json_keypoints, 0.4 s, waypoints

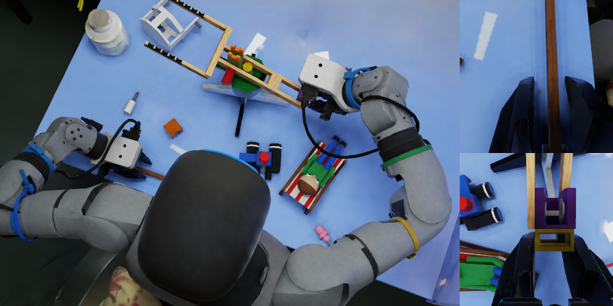R 312 -66 130, -1 49 -87, 100 -2 -2, 20. L 103 192 18, 1 -71 -71, -100 -3 1, 25. Camera -14 -32 1008, 20 8 -98, 36 -93 0
{"right": {"points": [312.8, -124.9, 234.7, 292.1, -65.4, 130.6, 332.2, -66.0, 130.0]}, "left": {"points": [101.3, 277.4, 102.2, 80.5, 191.7, 17.8, 125.4, 193.0, 17.4]}}

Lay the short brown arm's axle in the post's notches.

{"right": {"points": [312.9, -124.9, 234.8, 302.2, -65.5, 130.6, 322.2, -65.8, 130.3]}, "left": {"points": [99.6, 274.6, 98.6, 77.9, 189.1, 14.2, 122.6, 190.2, 13.5]}}
